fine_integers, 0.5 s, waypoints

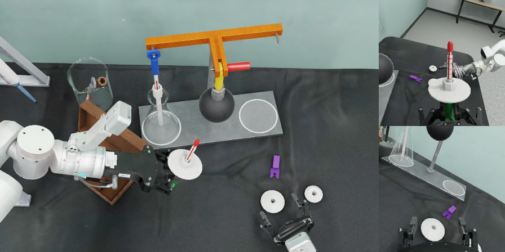R 454 -153 69, 88 43 -20, 47 -82 33, 69. L 459 66 227, 6 -94 -33, -97 -14 22, 14. Camera 106 15 1126, 45 3 -89, 7 -100 0
45356,-15350,6881,-21937,-9272,-19448,6888,45922,6637,22716,16303,-12053,9283,1419

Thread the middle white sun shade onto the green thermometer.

45606,-16388,2849,-22429,-6610,-15722,7019,45914,6617,22732,16298,-12051,9280,0
